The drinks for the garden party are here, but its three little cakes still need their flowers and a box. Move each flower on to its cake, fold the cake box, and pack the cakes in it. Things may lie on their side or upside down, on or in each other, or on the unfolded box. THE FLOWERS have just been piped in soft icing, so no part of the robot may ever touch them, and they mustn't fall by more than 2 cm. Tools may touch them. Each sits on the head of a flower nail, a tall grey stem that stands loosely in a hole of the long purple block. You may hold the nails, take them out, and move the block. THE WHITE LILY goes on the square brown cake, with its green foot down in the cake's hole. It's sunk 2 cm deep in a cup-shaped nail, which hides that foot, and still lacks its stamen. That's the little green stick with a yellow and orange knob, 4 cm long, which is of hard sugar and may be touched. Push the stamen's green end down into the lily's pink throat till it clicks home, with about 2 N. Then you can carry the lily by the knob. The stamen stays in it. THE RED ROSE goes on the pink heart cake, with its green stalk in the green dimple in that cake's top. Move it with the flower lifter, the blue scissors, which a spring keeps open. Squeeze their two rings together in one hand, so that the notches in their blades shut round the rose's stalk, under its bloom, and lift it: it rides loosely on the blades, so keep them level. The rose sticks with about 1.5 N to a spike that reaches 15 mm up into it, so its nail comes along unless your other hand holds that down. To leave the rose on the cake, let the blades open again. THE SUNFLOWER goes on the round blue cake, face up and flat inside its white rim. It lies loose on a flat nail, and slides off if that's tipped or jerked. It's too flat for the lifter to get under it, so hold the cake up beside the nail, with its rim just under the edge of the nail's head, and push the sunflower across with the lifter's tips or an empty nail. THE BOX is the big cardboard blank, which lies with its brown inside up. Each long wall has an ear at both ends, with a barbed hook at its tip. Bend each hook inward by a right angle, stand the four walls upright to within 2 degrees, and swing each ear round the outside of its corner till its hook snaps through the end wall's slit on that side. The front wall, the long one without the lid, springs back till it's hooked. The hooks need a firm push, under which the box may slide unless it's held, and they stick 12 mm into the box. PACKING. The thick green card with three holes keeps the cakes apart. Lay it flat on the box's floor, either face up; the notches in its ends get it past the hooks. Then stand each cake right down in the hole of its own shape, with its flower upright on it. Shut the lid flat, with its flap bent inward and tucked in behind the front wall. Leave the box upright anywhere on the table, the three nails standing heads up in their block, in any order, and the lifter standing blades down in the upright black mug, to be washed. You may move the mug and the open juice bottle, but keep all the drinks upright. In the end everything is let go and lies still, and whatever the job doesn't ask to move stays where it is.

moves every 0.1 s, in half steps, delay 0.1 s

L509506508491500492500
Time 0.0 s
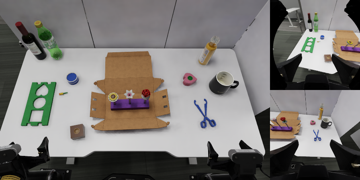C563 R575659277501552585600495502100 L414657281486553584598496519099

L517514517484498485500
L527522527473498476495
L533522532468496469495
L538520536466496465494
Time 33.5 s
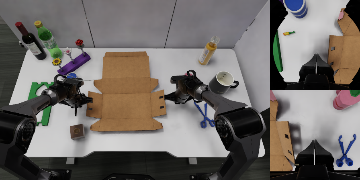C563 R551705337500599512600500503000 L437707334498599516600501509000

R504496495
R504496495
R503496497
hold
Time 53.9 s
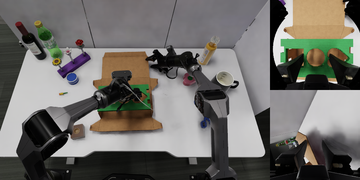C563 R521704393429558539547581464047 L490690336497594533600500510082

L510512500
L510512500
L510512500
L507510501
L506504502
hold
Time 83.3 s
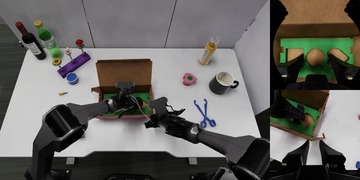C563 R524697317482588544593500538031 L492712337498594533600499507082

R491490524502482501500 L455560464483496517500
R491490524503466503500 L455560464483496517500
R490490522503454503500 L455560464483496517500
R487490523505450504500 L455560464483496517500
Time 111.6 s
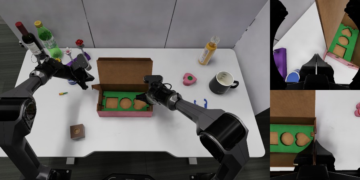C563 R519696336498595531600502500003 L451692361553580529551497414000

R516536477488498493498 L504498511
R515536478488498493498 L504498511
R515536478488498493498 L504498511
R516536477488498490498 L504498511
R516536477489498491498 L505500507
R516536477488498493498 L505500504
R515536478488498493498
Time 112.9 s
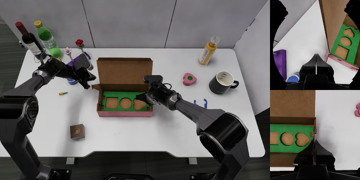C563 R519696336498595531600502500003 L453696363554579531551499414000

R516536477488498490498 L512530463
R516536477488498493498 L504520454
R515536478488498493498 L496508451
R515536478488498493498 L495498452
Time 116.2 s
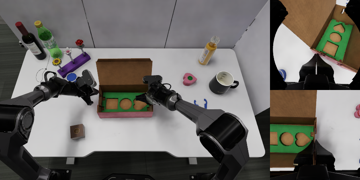C563 R519696336499595531600501502003 L456700346554579530550499413000

R516536477488502493498 L479482491497500500500
R516536477487502494498 L479480494
R516536477487502494498 L483480496
R516536477487502494498 L484478497
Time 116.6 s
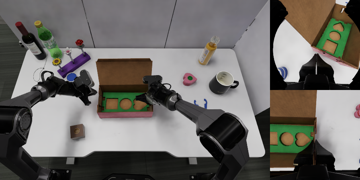C563 R519696336499595531600501502003 L453698345553579530550499413000

R516536477487502494498 L487476497
R516536477487502494498 L487476497
R516536477488502493498 L488480496
R516536477488502493498 L491484495
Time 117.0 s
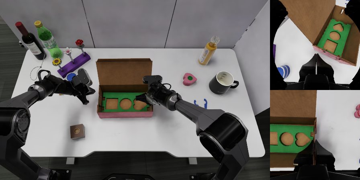C563 R519696336499595531600501502003 L452696345553579530550499413000

R516536477487502494498 L494488495
R516536477487502494498 L495490496
R516536477487502494498 L495490496
R516536477487502494498 L495490496
R516536477487502494498 L495490496
R516536477487502494498 L495490496
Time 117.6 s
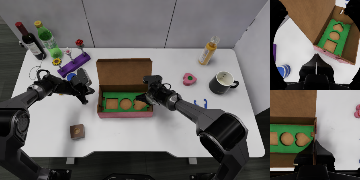C563 R519696336499595531600501502003 L452696345554579530550499413000

R516536477488502493498 L497492497
R516536477488502493498 L498494499
R516536477487502494498
R516536477487502494498
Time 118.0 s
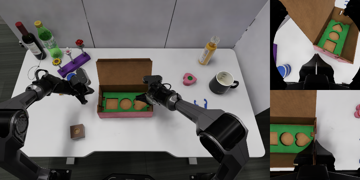C563 R519696336499595531600501502003 L451695345554579529550498413000

R516536477487502494498
R516536477487502494498
R516536477487502494498 L501494496499486502507
R516536477488502493498 L505490491495474503507
R516536477488502493498 L506488487489462507509
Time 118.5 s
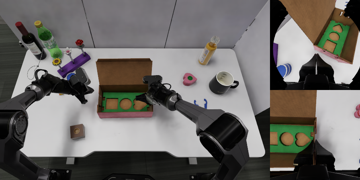C563 R519696336499595531600501502003 L451693345552579532555498416002

R516536477487502494498 L511490480487456507507
R516536477487502494498 L512490479485454509509
R516536477487502494498 L509490479485452509506
R516536477487502494498 L508492481485450509506
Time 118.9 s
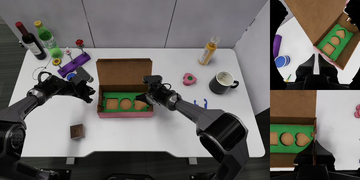C563 R519696336499595531600501502003 L454689343540584537573495432013

R516536477487502494498 L508494481487450507500
R516536477487502494498 L508498481488450508505
R516536477488502493498 L509500482488450508500
R516536477488502493498 L509504482488452508500
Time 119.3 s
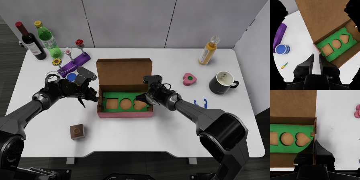C563 R519696336499595531600501502003 L455688340525589539589494455019

R516536477487502494498 L510504485489452507500
R516536477487502494498 L513504484489452507500
R516536477487502494498 L514504486489452507500
R516536477487502494498 L514508486489454507500
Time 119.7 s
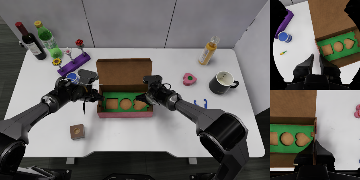C563 R519696336499595531600501502003 L457688337511592538598496482019

R516536477487502494498 L514516486487454507500
R516536477488502493498 L512540489488466506500
R516536477488502493498 L509560492491476505500
R516536477487502494498 L503566500495488503500
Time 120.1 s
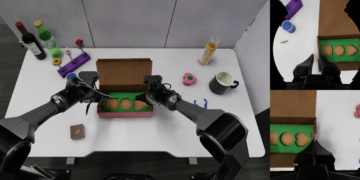C563 R519696336499595531600501502003 L458691336499594533600499504019

R516536477487502494498 L499564504
R516536477487502494498 L499548514
R516536477487502494498 L497540520
R516536477488502493498 L496534525
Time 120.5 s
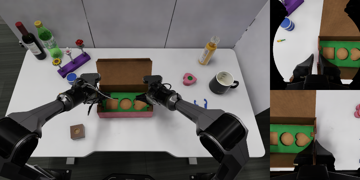C563 R519696336498595531600501502003 L458697338498594533600499507019

R514536476488500493498 L496518530
R514536476487500494498 L498514522
R516536477488500493498 L498512512
R518536478488500493498 L502510494
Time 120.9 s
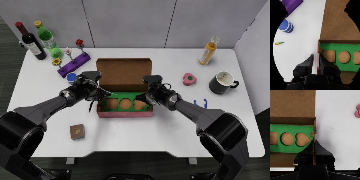C563 R519696336498595531600502501003 L458698341498594533600499507019

R516536477488500493498 L504508483
R519536477488500493498 L506486479
R517536475488500493498 L504464475
R519536477488500493498 L505458478
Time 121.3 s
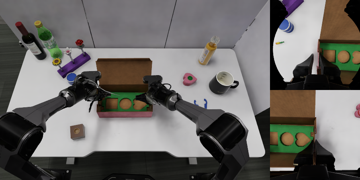C563 R519696336498595531600502501003 L458695340498594533600500507019

R519536477486500492498 L507460485
R519536477486500492498 L508474491
R519536477486500492498 L511488496
R516534477488500493498 L512496497
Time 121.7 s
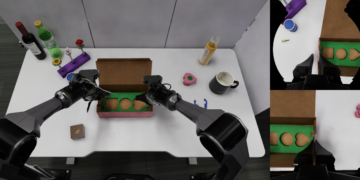C563 R519696336498595532600502501003 L457690338497595532600501509019

R516536477488500493498 L511500499501506498500
R516536477488500493498 L511500499501506498500
R518534478488500493498 L511500499
R518536478488500493498 L511500499
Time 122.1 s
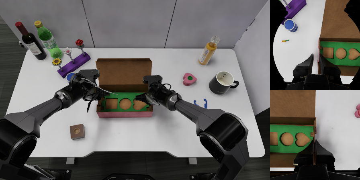C563 R519696336498595532600502501003 L457690338497595532600501508019

R518536478488500493498 L511500499
R518536478488500493498 L510500500
R519536477486500492498 L507500501
R517536475486500492498 L504500501
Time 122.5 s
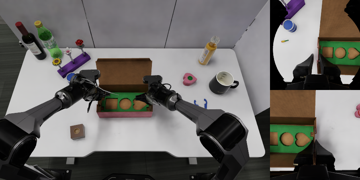C563 R519696336498595532600502501003 L458690338497595532600501506019

R517536475488500493498
R516536477488500493498
R514526483491500495498 L483502505498488490505
R510518488493500497498 L465502508494474482505
R506510492496500499498 L447504511489462476506
R503502497499500502498 L438508510487458474500
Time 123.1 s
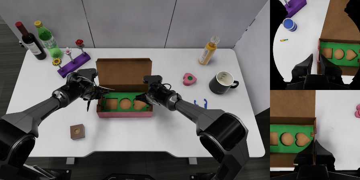C563 R519696336498595532600502501003 L455689340502595530598493517025

R503504497499500502524 L440508508486458473506
R504506495497500500524 L440508508486458473500
R503504497497500500517 L440508508486458473505
L441508506486460473500
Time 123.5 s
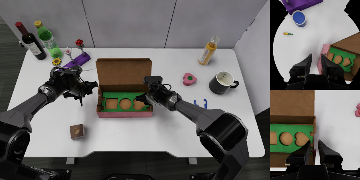C563 R519697336498595531600501501025 L445690342510596526589480540031

L442508505486460473505
L442510505484460472500
L442510505484460472505
L444512506481460472500
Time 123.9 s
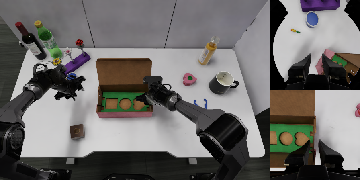C563 R519697336498595531600501502025 L436689344519595524574470561037

L444512509483460471506
L444510509483460471500
L444510509483460471505
L446510510483460471500
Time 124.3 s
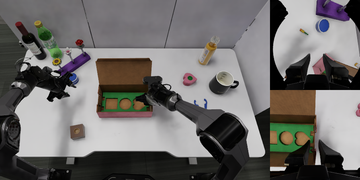C563 R519697336498595530600502502025 L426690347528593523552465578043

R502486501 L447510509484458469500
R501470498 L447510509484458469500
R519450508500502500508 L450508511484458469505
R537432517500504500508 L452508512484460469505
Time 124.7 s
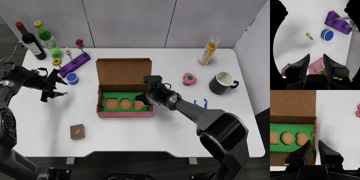C563 R519695336498595530600502502029 L417690350536590525529464589046

R535442518 L468508508488470477500
R548462523500504500512 L474508507488474480500
R560482530500506500512 L474508510488474480500
R571488539500506500507 L472508513488472477500
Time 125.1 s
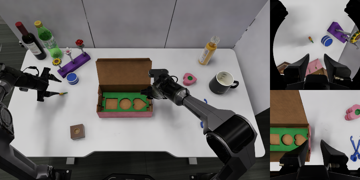C563 R527689340499596529600502499044 L411690352541587527511466593048

R576490543500508500511 L472510513488470477500
R575492544500508500510 L473510514487470474500
R574496542500508500505 L475510516487470474500
R574504542498506499511 L476508517489470476506
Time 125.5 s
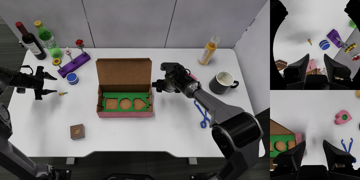C563 R539688348500596529600502494054 L406691355546583531492470595048

R574510542498506499510 L477508520488470477506
R573512540497506500506 L479508519488472477500
R573514540497508500510 L480508522487472474500
R573518543497508500509 L481510523487470474500
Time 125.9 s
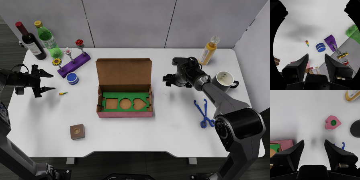C563 R552690355501596528599502490068 L402691359549580535475475594053

R570520541498506499505 L483510525487470474500
R570522541498506499506 L486510530487470474500
R570522541498506499506 L488510534487468474500
R562518537497506500500 L491510531489472476500
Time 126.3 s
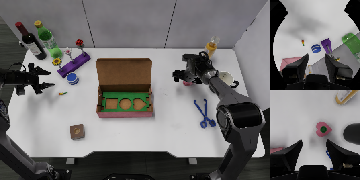C563 R564694362503596527599501485078 L400692364552576539458483589053

R555516531497506500500 L488512537488468473500
R547514525 L486514546488462470500
R529508515 L490518548487462472500
R512502507 L492520545487466474500
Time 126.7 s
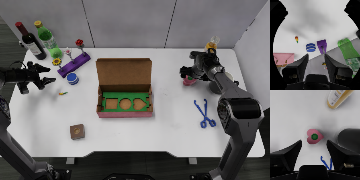C563 R572697366503597526598501482078 L398693371554571545441494580053

L496520537491474480500
L498518532493478484500
L504518524494486488500
L509520518495492491500
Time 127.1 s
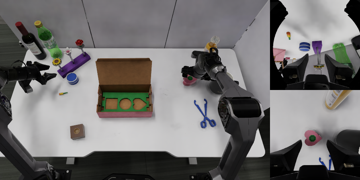C563 R573697367503597525598501482078 L397695376553569550431501572053

L510520513495496493500
L511522512497498495500
L511520512
L509518508
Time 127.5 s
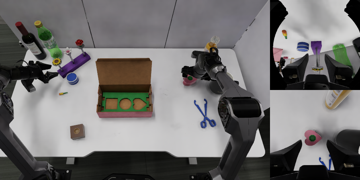C563 R573697367503597525598501482078 L399697378553568550430502572053

L506514505
L503512503
L502512501
L502510501
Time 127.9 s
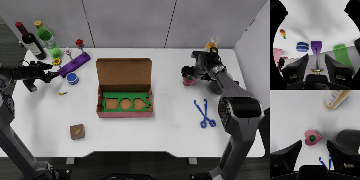C563 R573697367503597525598501482078 L399698379553568550430503571053

L502510501
L502510501
L503510500
L503510500
L503508500
L503506500
L503506500
L503504500
